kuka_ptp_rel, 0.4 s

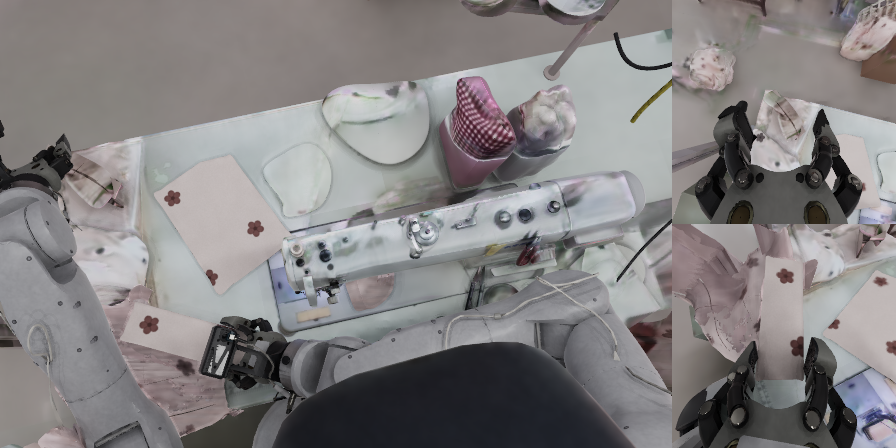R joints -44 -74 -5 -106 -47 31 28, 240 207 85, 35 78 -53, 89 -46 -9, 67. L joints 60 -78 -100 -95 82 4 -68, 578 412 201, 74 20 -64, 26 -97 0, 84. Camera 211 25 1006, 20 -4 -98, -22 -98 0

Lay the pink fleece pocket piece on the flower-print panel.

R: PTP_REL {A1 -2.12, A2 -9.26, A3 4.68, A4 10.49, A5 -5.04, A6 11.58, A7 3.43}
R: GRIP(54.1)
L: GRIP(85.2)
